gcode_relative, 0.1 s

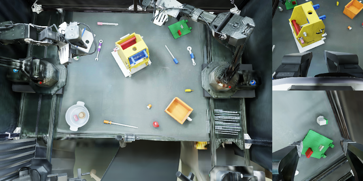R 331 -162 117, 32 -15 -94, 85 -40 35, 62. L 38 196 322, 9 -63 -77, -99 -13 -1, 21. Camera -267 -11 1064, 19 0 -98, 2 -100 1

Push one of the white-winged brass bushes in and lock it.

T1 G91 G1 X1.6 Y-0.2 Z-4.3 A0.0 B-0.2 C0.4 S62.4
T2 G91 G1 X0.0 Y0.0 Z0.0 A0.0 B0.0 C0.0 S20.0
